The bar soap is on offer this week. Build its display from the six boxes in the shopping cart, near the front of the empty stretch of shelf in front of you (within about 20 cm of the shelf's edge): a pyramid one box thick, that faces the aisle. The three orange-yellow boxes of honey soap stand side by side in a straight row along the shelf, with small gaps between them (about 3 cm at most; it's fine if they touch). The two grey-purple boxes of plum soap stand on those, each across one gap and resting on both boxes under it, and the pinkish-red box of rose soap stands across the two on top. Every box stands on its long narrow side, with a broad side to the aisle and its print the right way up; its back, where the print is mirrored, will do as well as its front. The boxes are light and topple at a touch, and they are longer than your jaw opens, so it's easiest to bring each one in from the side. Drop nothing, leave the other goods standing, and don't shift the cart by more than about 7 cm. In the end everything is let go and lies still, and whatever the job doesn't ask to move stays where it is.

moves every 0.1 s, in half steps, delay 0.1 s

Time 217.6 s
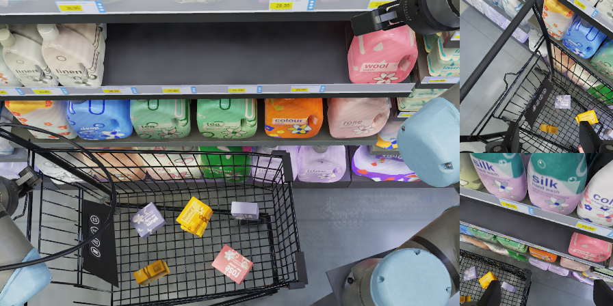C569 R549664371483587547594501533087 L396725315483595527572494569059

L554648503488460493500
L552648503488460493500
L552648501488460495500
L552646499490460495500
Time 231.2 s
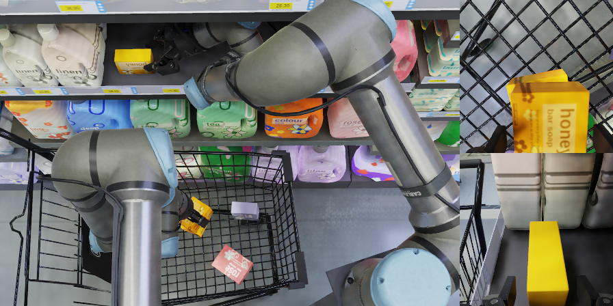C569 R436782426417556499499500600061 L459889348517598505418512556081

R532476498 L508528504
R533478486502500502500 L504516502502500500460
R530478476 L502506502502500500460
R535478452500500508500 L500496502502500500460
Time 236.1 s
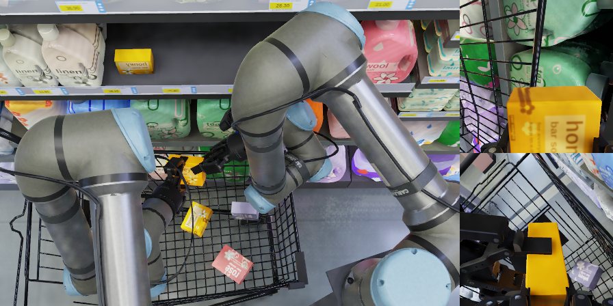C569 R466806360418553480520560578031 L460811362526558578498420560065

L502500498500500500522
L499494492500500500522
L495490484500500500517
R505498512 L492482475498500500506
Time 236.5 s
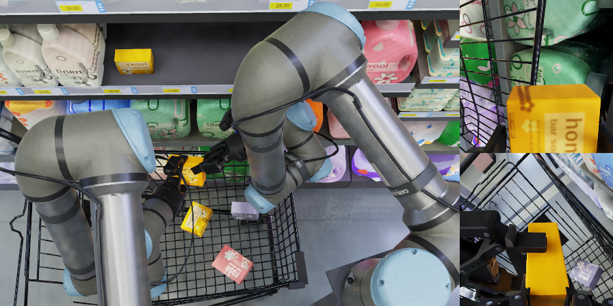C569 R466806360418553480520560577031 L460810361526558578498420560087

R509498523 L490480473
R509476553502508498490 L488478471
R503454572502514496490 L488478469
R494418598504520500490 L490500473498498498494
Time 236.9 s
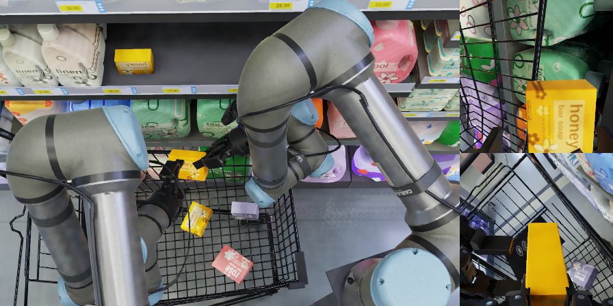C569 R467803367418554483523559577031 L458806355526558577498421561087

R488400601502520504490 L491520479496498498494
R481384605509510513490 L491560479479488489494
R482384601515500519490 L492582475463478480500
R484390601519492521490 L490614471444462468500
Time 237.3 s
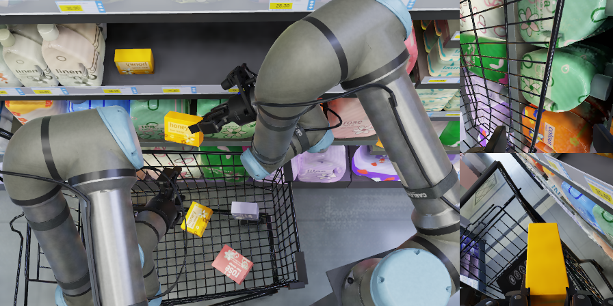C569 R465784385414550492525557578031 L457814351525565572489428568081

R486396599515492521490 L492628469438454464500
R488414603517488515490 L494640474434444464500
R490432604521486511490 L497642478436442468500
R490472600530486504490 L501646486437438474500
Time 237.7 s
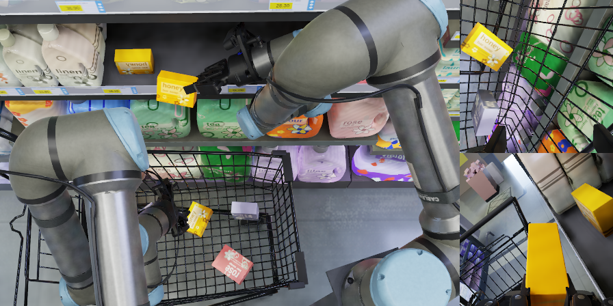C569 R462768403409541490514550585031 L455838347522584550452465580081

R488500591534486500490 L503646490439436478500
R487538581549484493490 L506642496439432484500
R487554573559480488490 L508638497439430488500
R488564559559482486490 L510624501450440495500
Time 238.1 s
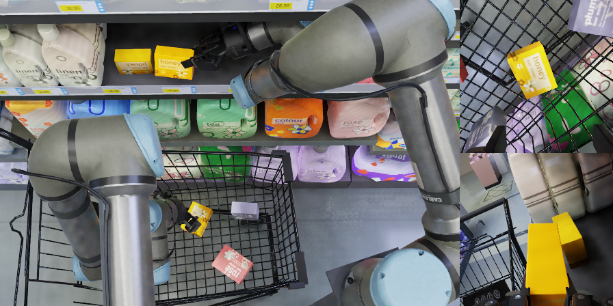C569 R460771419412546494506524597031 L456863346517596523420500559081

R487562549551484485490 L510610501460452498500
R488552533531492490490 L508578500478476499500
R491540523518496495490 L506554498488490499500
R493522512 L502526496
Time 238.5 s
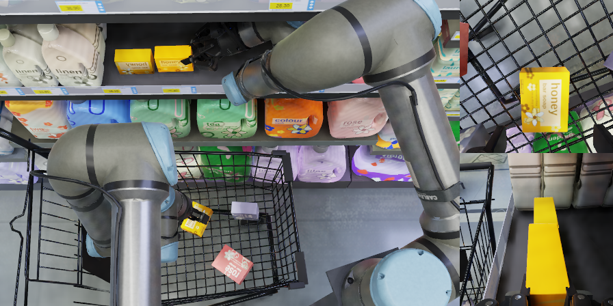C569 R458781426415553500499500600031 L458879347515598509409510541081

R498510506 L502514496
L500504496
L500504496
L500504498
L500504498
hold
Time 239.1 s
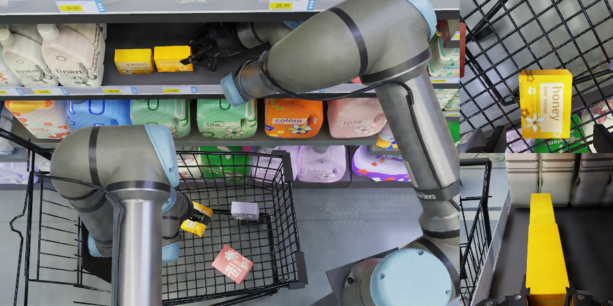C569 R458781427415553500499499600031 L458880347515598509409510541081

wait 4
R498504498 L500508500
R494508498500502502490 L502518500
R492512498 L506544500
R494514500 L512562501498502502500
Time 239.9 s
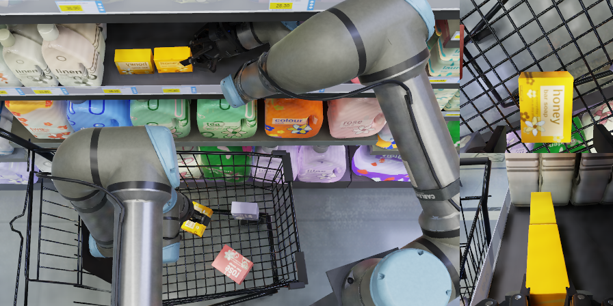C569 R457783426415552501500499600031 L459883347515599508409510541081

R496508500 L512572501
R498504500 L510566503
R500500498500500500531 L508556502
R500500500500500500531 L508546502
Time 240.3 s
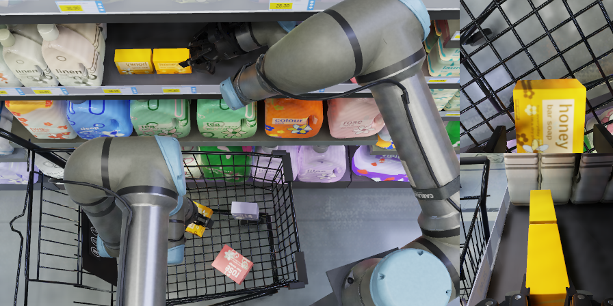C569 R457784426415552501500499600031 L460895347514599508409510541081

R500500500500500500531 L506534502
R502500500500500500524 L504528502
R512494499500500500511 L502514502498500500460
R520488499 L500506500498500500460
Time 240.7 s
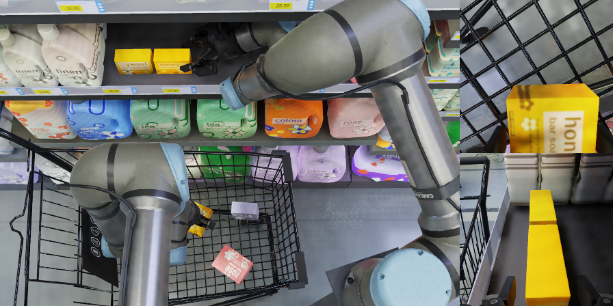C569 R457784426415552501500499600062 L461901347514599507409510541080

R532478500 L498498500500500500460
R536474500 L498494504502500500460
R541472491 L498484502502500500460
R539472482 L498476500500500500460
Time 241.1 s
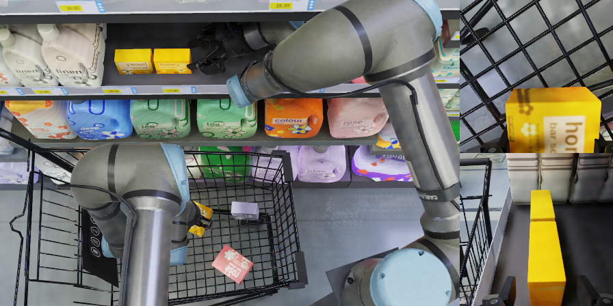C569 R464780425415552500500499600062 L461900347514599507409510541065

R541472452500492502500 L496442504502502500460
R545474429502486502500 L494416504
R550478399498480500500 L493380510522522501490
R553482385494480498500 L495368514540540502490
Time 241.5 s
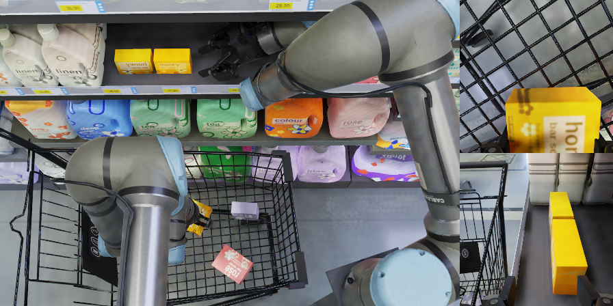C569 R473776412415552493492500600062 L461884347514598512413507549065

R554492375478490495500 L501356520558560508490
R552500373468500492500 L504356524560562510490
R548520371457510485500 L508352529563564518490
R544532367455512481500 L508352531565560522490
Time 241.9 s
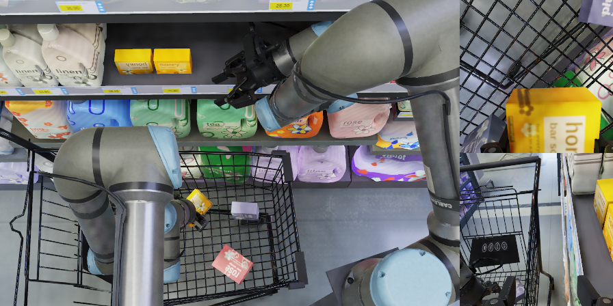C569 R482778388418555482492521597062 L462859351518589542438477575065

R532560372449516475500 L510352531566558530490
R520576379450518473500 L512352531566556532490
R500584402455518475500 L512352533568552540490
R489582419463516480500 L514352531569548542490
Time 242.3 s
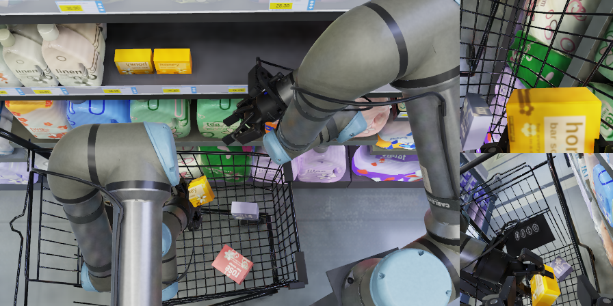C569 R485791368425560473508549587062 L464833356520569569474435572065

R481558453479508489500 L510366529558536540490
R482538469488504495500 L510380525544526531490
R489514489 L509416519523512517490
R494506496 L507440512512504507490
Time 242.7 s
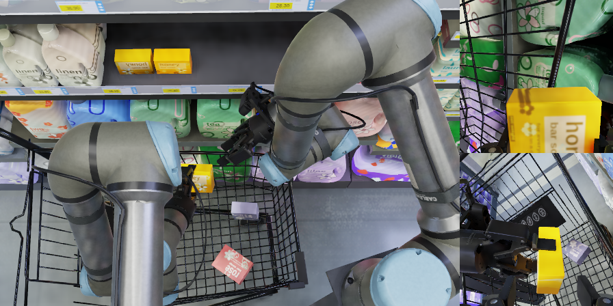C569 R482797363426561471512555583062 L465815360520554582497417556065

L502472506
L500486504
hold
hold
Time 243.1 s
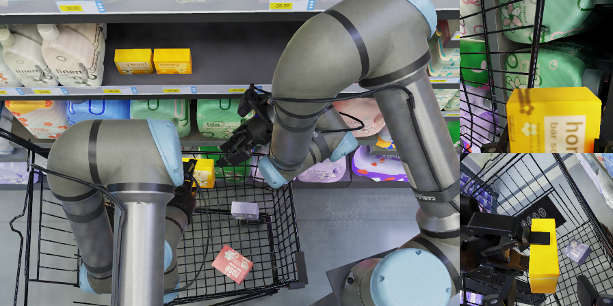C569 R482797363426561471512555583062 L466811361520554582497417555065

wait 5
R490510493
R481518489
R461536480500502498500
R451544477
R453542479500502498495
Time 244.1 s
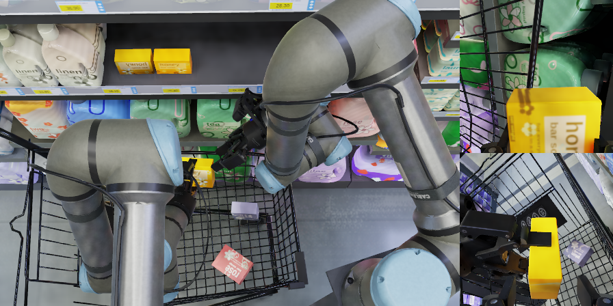C569 R475804359426561471513555583062 L466811361520554582497417555065

R465530486500500498495
R484514493500500498460
R494504498500500500460
R500498500500500500460
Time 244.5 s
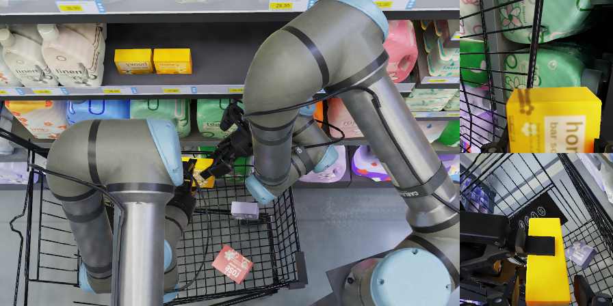C569 R472806358427562471514554583040 L466811361520554582497417555065

R500498500500500500460
R500500500500500500469
R500500500500500500469
R500500500500500500469
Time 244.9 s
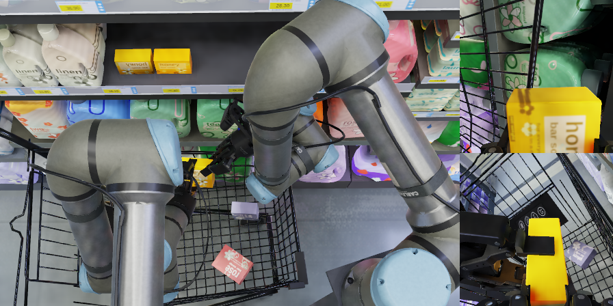C569 R472806358427562471514555583031 L466811361520554582497417555065

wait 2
L500500500500500500522
L500500498500500500522
L499494492500500500522
L497490484500500500518
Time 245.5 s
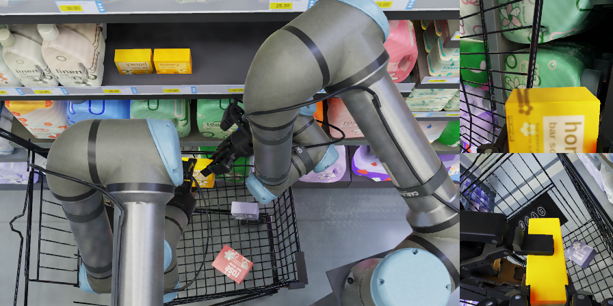C569 R472806358427562471514555583031 L466811360520553582497417555081

R505494510 L494486476500500500506
R511488523 L492484471
R519456549504508502490 L492482469
R524430568508516504490 L492482469
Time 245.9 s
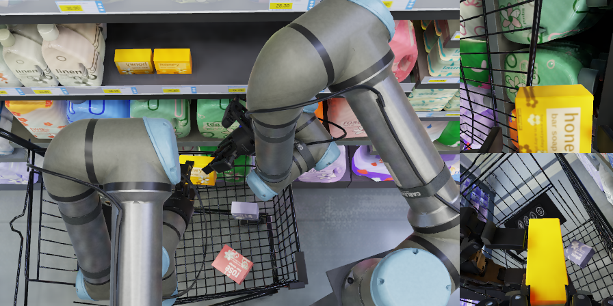C569 R474804362426562472514554583031 L464808356520553582497416555087

R528398592524516507490 L500490474498500500472
R528388602538512508490 L505498476496502502472
R527378612553510511490 L523524481486502503473
R527382614559512514490 L537542484474502504488
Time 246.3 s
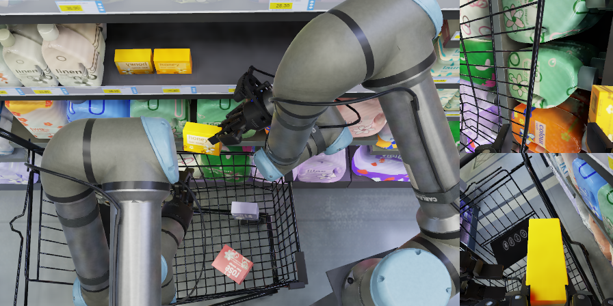C569 R479785379421561491520538590031 L465807351520556581498418557059

R525392618567518520490 L559568486460502505500
R523402618569524524490 L567578486449504509500
R523428614563522524490 L577596489445504509500
R521452608553518517490 L576600495443504508500
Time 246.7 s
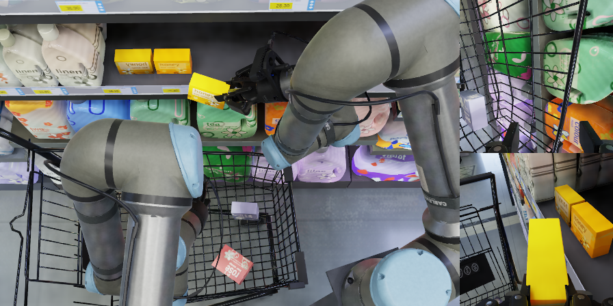C569 R483767400415546525529501596031 L476821349518577561503438578059

R518496591536504504490 L576610501445502507500
R513524577524496496490 L572610504445504509500
R508552559505482484490 L564612506445504509500
R501560546493476480490 L558608508443504508500
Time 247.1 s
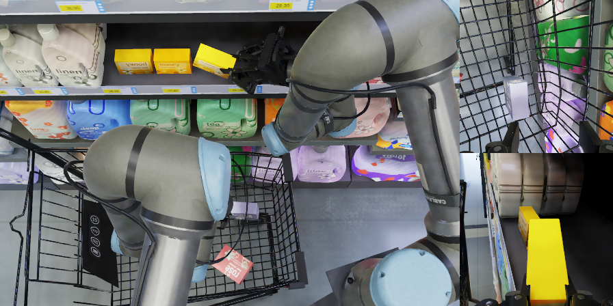C569 R486769415415542532528484595031 L489841349515594530507469595059

R498556536482470473490 L542598505449502509500
R494544536478468473490 L532592500457502507500
R492528536480470475490 L516570497476502506500
R490520537481474479490 L510554499488502503500
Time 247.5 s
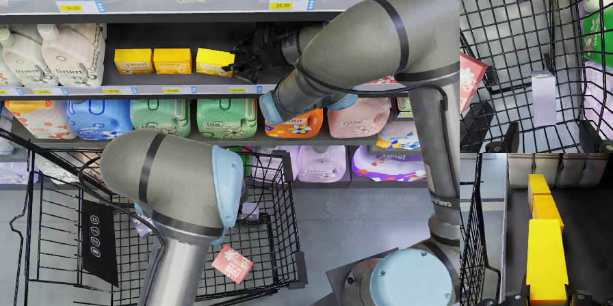C569 R485779422420559509507495600031 L496857351511599504509495599059

R490514531489484487490 L502528496
R490514527493490492490 L502514496
R493510514 L500504494
R498506506 L500504496
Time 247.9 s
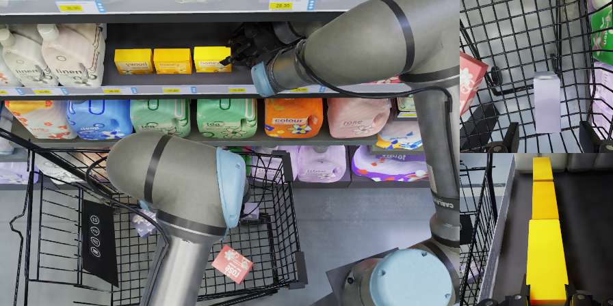C569 R483781427424565499499500600031 L496860351510599503510496599059

L500504496
L500502496
L500502496
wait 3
R496504500500500502490 L500510500
R494508500500500504490 L500520500500500504500
R492512500500500506490 L506544506501498516500
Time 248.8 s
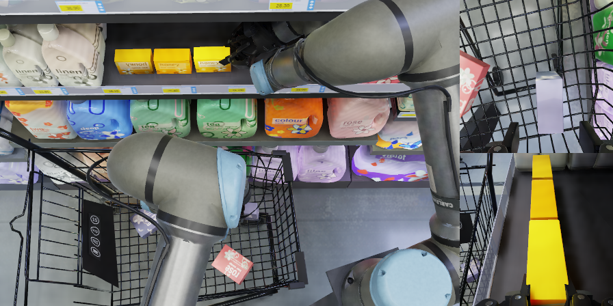C569 R483782426423564499499500600031 L496862350510600502510497599059

R494510502 L513558509502496528500
R496508502 L513572509502496526500
L508572506501498520500
R500500500500500502531 L500564504500500508500
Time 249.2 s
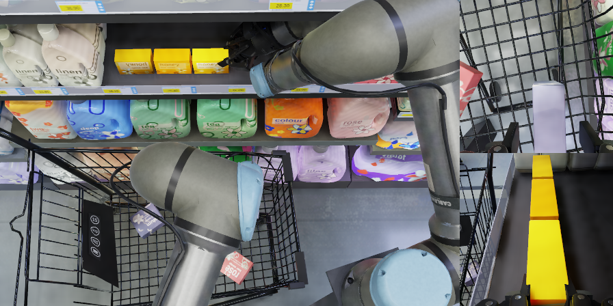C569 R482784426422562499499500600031 L498873351495600503508497600059

R500500500500500502531 L500550504
R502500500500500500531 L498536502
R502500502500500500524 L498528506
R500494500500500502511 L500516504500500500460
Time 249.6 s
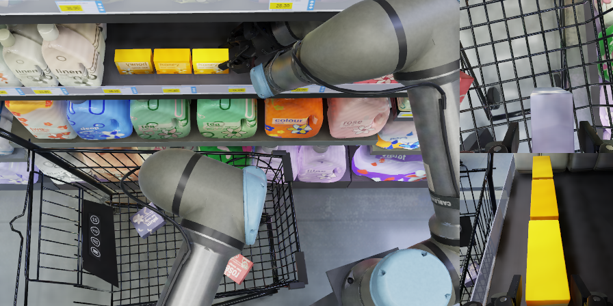C569 R482784426422562499499500600062 L498881351493600503508498600059

R494484500 L500506504500500500460
R492478500501500508500 L500498502500500500460
R490470499501500510500 L500498502502500500460
R488466499499500514500 L500496502500500500467
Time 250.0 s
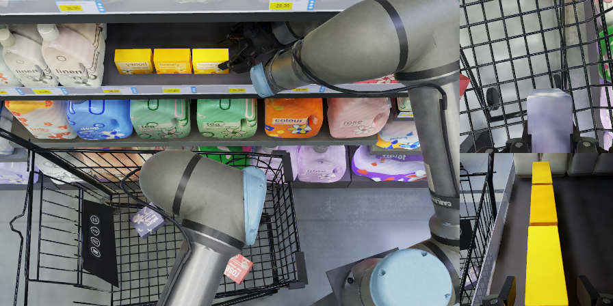C569 R481780427419559499498499600062 L498882352493600503508498600031

R490470499499500512500 L500496502500500500468
R488468497499500514500 L502486502500500500469
R488470493499500514500 L502476504502500500469
R489474483501500512500 L502446504
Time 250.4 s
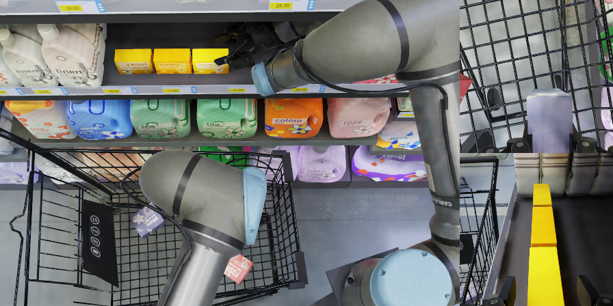C569 R478774426414552499499500600062 L498880351493600503508498600031

R492478475503500510500 L502422504500500498490
R491484459505498514500 L492390507493498482490
R489482451505498520500 L479378511488498463490
R490492431500496524500 L459370517483494445490
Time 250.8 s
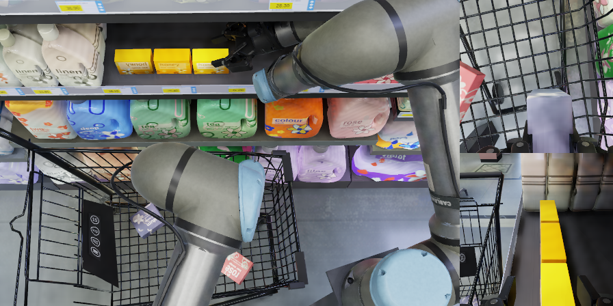C569 R477770420410543500498497600062 L496864351502600499507501600031

R491500417497496524500 L451370521482492437490
R494510403487496513500 L436372524478490435490
R496518400482498503500 L430374524476488434490
R500528398474500492500 L422378523476486438490
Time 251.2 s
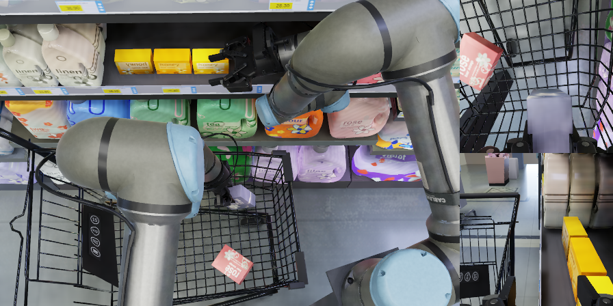C569 R475772404406535495496503600062 L486842354541590487505513599031

R500530400475500490500 L420380523478484438490
R500536400475500490500 L418384523480482443490
R498538400476500493500 L416386523480480443490
R494542401476500497500 L414388523481478445490
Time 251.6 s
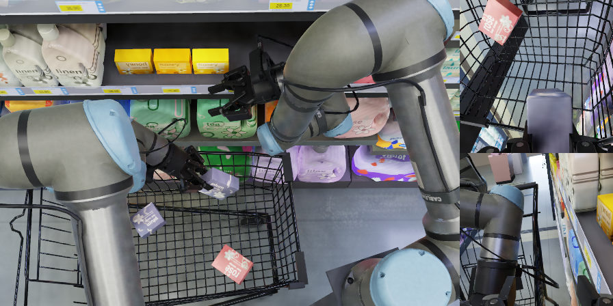C569 R475777386408538490497518598062 L472821357573566481501527596031

R492546401476500500500 L414392523485478445490
R488544409480500503500 L417398521491478445490
R485542417484500501500 L419404521495478446490
R480534439490500499500 L425414517501480458490
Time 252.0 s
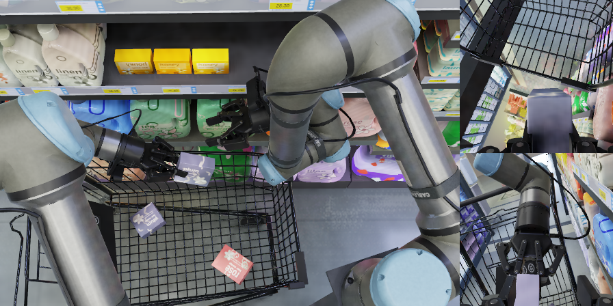C569 R473785370408536485497530595062 L457803360593535488499534594031

R479530453492500500500 L429424516502484468490
R482520473 L447446509503492484490
R485514483 L461460512504496494490
R492506496 L482482505
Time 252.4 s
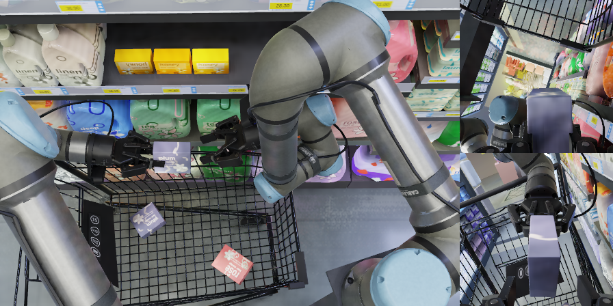C569 R470789364408536484497534594062 L447792362597522495497534594031

R496504498 L490490505
L496498502
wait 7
R492502498
R484506497
R462514492500500504500
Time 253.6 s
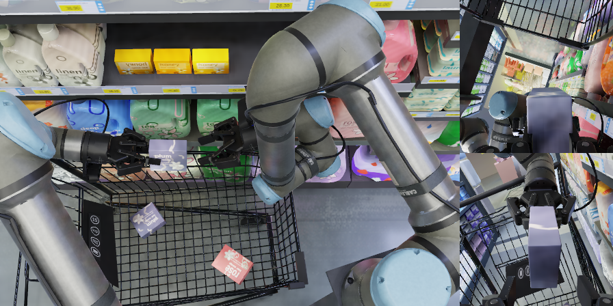C569 R468790363408536484497534594062 L446791362597523495497533594031

R449520489500500506500
R443522488
R450518491
R464514494500500500495
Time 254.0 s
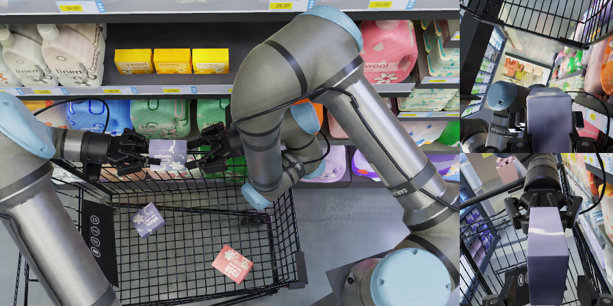C569 R459793362407533484496534594062 L446791362597523495497533594031

R472510494500500500495
R486506497500500500460
R494500500500500500460
R502500500500500500460
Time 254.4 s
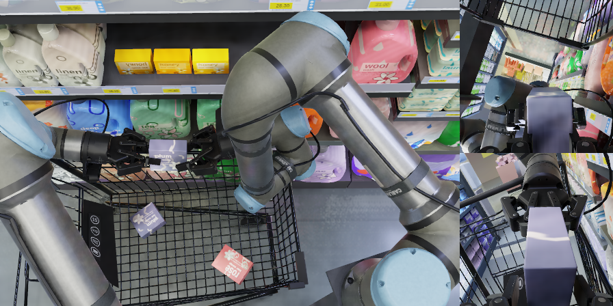C569 R456795361407534484496534594040 L446791362597523495497533594031

R502498500500500500460
R500498500500500500468
R500498500500500500468
R500498500500500500468 L500500500500500498540
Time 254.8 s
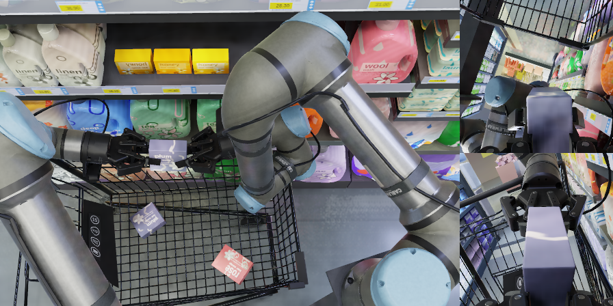C569 R456795361407534484496534594031 L446791362597523495497533594031

L500500500500500500540
L488496501500500500540
L478496501498500500540
R508496506 L458490501498500500537
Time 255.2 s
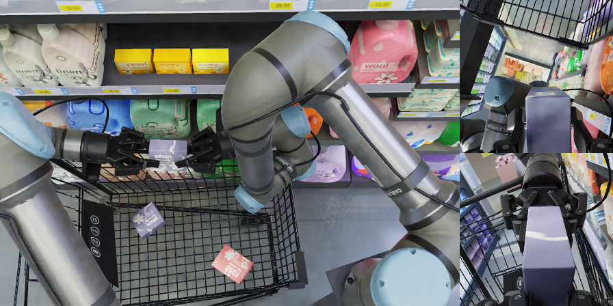C569 R456795361407534484496534594031 L445791362597522495497533594061

R517494511 L450488503500500500525
R518474537504500500490 L444500493500500502514
R512458557506500500490 L447510485500500506500
R500432592514502499490 L450542467493498520500
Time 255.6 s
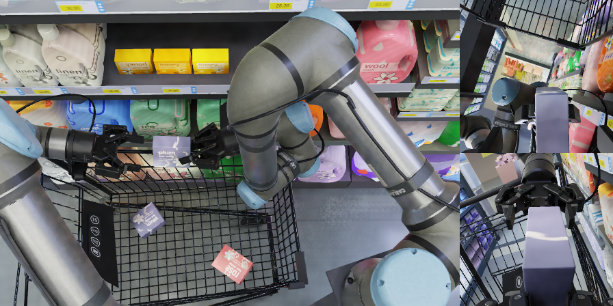C569 R459790368407534485496532595031 L434791361597525496496534594087

R493420610520502497490 L455564455488498533500
R480412627526502498490 L461590449483498549500
R474414631526502498490 L463600452480498557500
R465426636524502500490 L471618458478498561500
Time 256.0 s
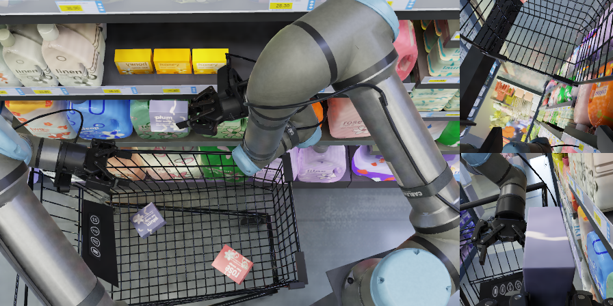C569 R456777387408537490498519598031 L428805354587548494485539591087

R461434638524502500490 L476626462480498561500
R459458640522502497490 L486638469482498563500
R459474636522502493490 L492642471484496563500
R469496614517502491490 L495646480488494563500
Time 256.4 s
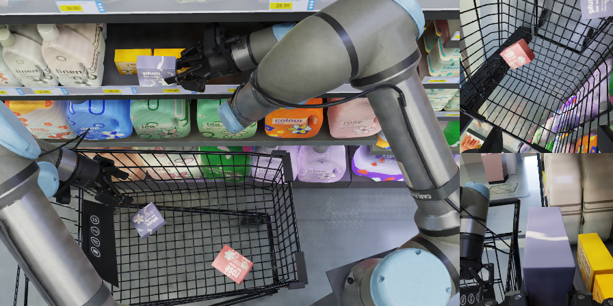C569 R449767412408540497499505600031 L424828348562578488467539586087

R476510591513500491490 L497646484492492562500
R486518559504500492490 L501648490496492564500
R491516544 L502646496496490566500
R497512522 L502644506500490570500
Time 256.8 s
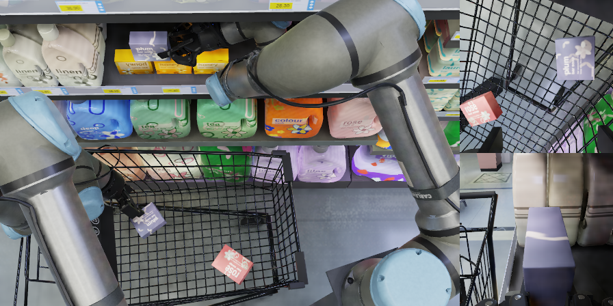C569 R445769425410544499499500600031 L423854347527595488449525582087

R499508510 L499642510504488570500
L499626512504494558500
L499612512503496544500
L500578508500500524500
